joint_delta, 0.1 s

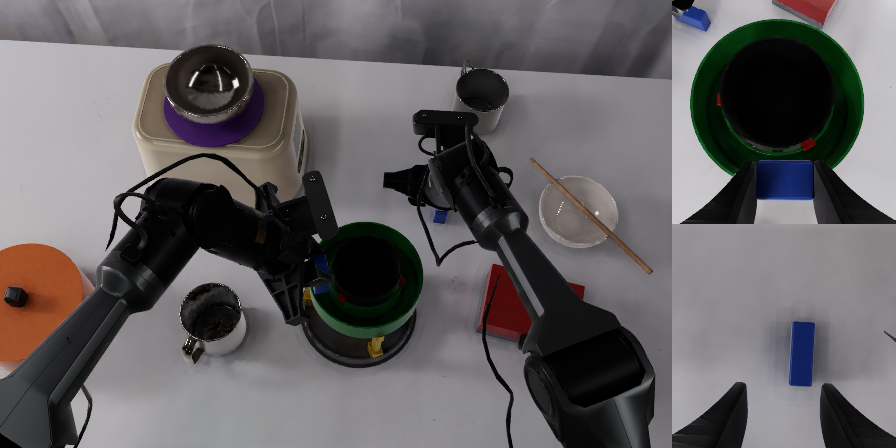R joints 17 127 -108 -9 57 30, 490 -106 102, 38 1 -93, -2 -100 -2, 40. L joints -28 94 -81 -27 62 55, 317 52 220, 15 -49 -86, -95 -31 1, 29. Camera 5 6 981, 43 3 -90, 7 -100 0

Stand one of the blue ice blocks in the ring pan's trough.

R490532487497498509497 L499505505497482501471
